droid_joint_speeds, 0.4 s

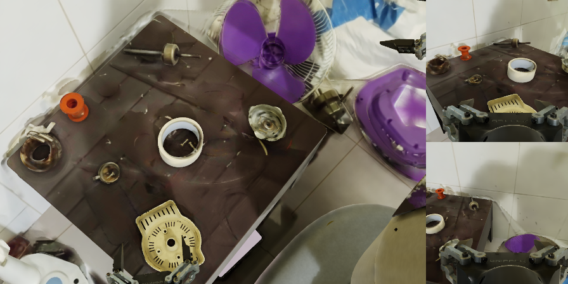R joints -112 76 72 135 19 -31 -38, 300 -337 252, 79 21 -58, 27 -96 1, 103. L joints 92 -36 -14 -108 -31 -2 8, 352 190 91, 68 -53 -50, -61 -79 1, 102. Camera 166 228 951, 26 -26 -93, -71 -70 0

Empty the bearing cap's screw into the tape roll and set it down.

[0.00, 0.00, 0.00, 0.00, 0.00, 0.00, 0.00, 0.00, -0.63, 0.00, 0.18, 0.44, 0.00, 0.02, 0.62, 0.00]
